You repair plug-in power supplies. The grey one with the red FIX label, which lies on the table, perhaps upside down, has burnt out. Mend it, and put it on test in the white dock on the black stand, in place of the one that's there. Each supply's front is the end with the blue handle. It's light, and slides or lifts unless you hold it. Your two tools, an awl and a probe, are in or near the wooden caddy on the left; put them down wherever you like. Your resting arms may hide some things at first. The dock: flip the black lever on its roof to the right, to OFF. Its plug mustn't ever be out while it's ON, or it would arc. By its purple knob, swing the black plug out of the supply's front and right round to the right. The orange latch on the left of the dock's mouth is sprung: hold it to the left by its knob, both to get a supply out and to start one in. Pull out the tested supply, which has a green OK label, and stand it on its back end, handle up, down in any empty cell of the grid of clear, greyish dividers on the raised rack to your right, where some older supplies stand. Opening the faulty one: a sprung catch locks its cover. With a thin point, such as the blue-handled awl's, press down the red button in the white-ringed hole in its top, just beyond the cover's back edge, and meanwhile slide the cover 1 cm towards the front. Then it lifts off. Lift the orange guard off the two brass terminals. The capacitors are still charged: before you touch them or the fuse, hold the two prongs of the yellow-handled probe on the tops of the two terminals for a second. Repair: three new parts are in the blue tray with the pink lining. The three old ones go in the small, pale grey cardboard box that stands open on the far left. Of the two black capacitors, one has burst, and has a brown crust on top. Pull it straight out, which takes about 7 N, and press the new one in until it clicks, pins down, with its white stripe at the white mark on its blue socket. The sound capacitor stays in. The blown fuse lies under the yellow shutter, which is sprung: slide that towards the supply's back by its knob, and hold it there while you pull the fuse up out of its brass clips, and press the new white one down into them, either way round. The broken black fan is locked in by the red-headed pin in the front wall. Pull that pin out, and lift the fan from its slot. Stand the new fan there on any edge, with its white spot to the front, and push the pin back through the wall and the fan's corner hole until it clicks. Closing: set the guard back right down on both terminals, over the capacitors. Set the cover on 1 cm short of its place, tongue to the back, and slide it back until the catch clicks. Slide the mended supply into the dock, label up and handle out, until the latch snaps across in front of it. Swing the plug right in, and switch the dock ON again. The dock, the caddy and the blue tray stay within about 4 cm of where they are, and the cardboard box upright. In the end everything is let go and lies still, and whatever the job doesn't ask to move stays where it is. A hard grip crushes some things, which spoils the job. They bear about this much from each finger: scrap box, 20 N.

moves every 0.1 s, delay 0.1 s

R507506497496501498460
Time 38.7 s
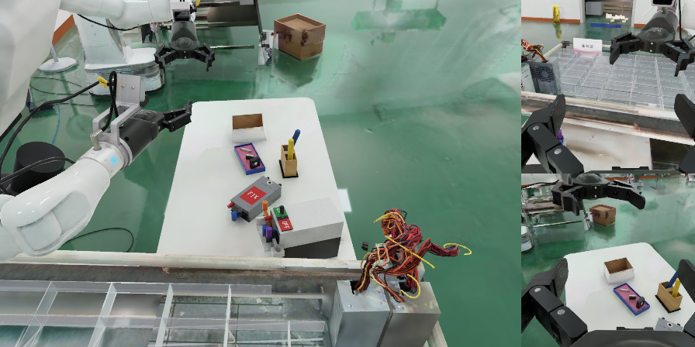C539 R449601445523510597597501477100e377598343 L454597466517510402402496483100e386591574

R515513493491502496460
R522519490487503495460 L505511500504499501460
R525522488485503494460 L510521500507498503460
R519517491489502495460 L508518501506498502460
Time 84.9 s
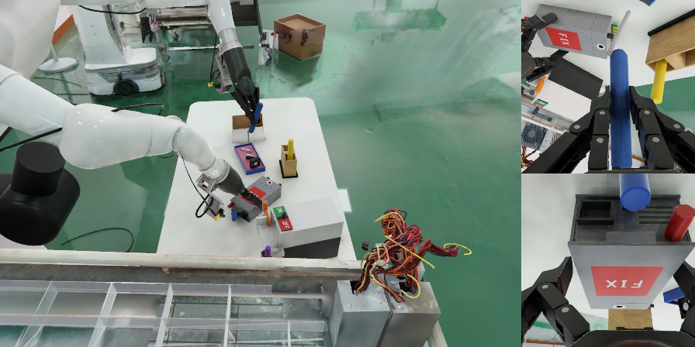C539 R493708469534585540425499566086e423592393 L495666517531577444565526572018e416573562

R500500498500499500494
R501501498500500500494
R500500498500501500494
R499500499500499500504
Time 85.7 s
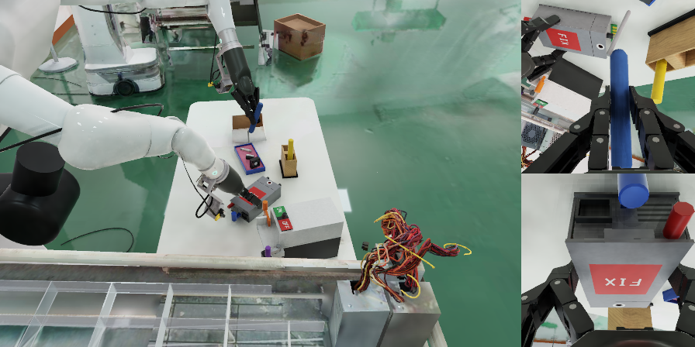C539 R493708469534585540424499566080e423592392 L495666517531577444565526572018e416573562

R492500495498504502500 L498499487500502501490
R484501489496509504500 L495499473500503501490
R481502485494508504500 L494499465500504501490
R481502483494508504500 L492502469500504501490
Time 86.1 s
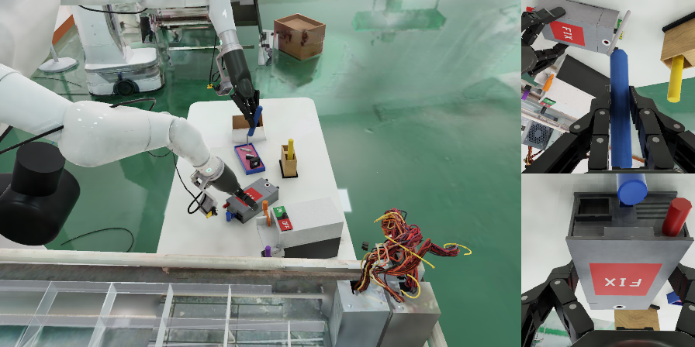C539 R489708467534587535432498573080e424590392 L494665509529576443566528570018e416573562

R484502486495507503500 L494502475500503501490
R483502488496507503500e498505499 L494501473500503501490
R480502486496509504500e497506500 L494501469500504501490
R482502488497508504500 L494501472499504500490
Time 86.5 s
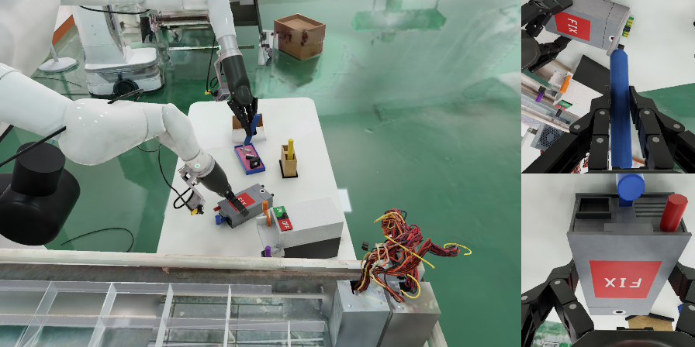C539 R482708461534591525442499582080e424589392 L492665497525577441568529567018e416573562

R482502487497507504500 L495501473499503500490
R479502487497510505500 L494501470500503501490
R481502488497508504500 L494500472500504501490
R481502489498507504500 L495500472499504501490
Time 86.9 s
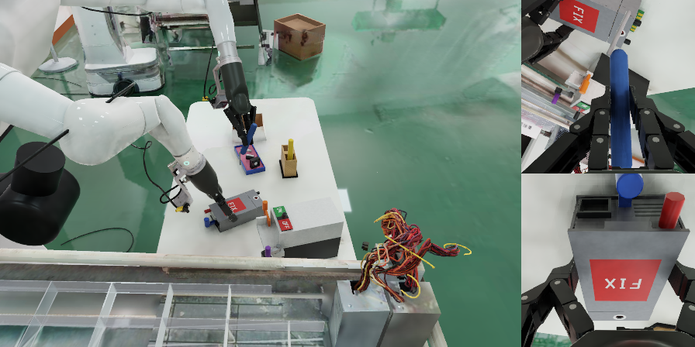C539 R476708456532593519453499588080e424589393 L490665486522576439571531564018e418574559

R479502487498510505500e497506500 L494501470499503501490
R481502488498509505500e497507501 L494500472
R480502488498508505500 L494501473500503501490
R478502487499510506500 L494502470500504501490
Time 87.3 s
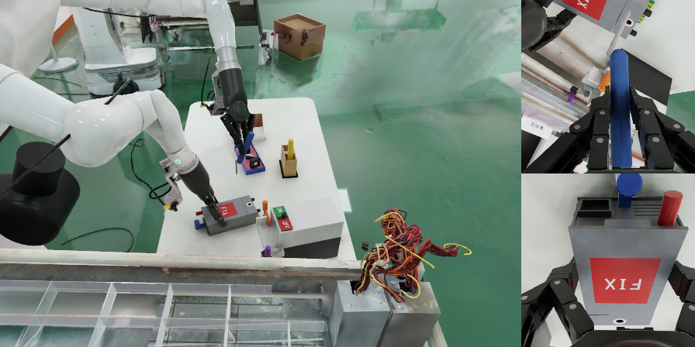C539 R469708451529595512467499594080e424591393 L488665473518575437573533560018e421575555

R480502490499508506500 L495500472499503501490
R480502489499508506500 L495501472499503500490
R477502487499510507500 L494502469500503501490
R480502489499508507500 L493501472500503501490
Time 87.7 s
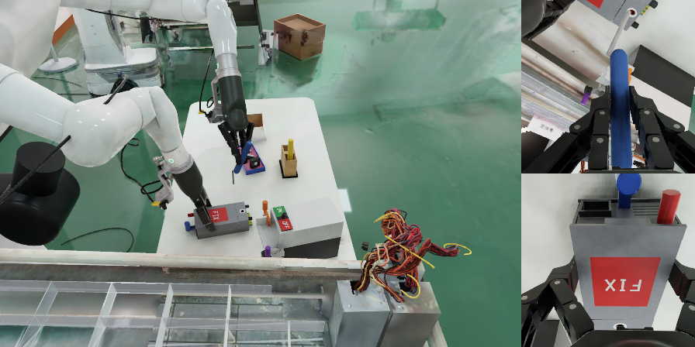C539 R462708447523597507480497598080e424591393 L486665460514575435575535556018e425576549

R480503488498508508500 L495504473500503500490
R478503487498510509500 L495509471500503500490
R482502491499508507500 L495508477
R484502492499506506490 L496511484
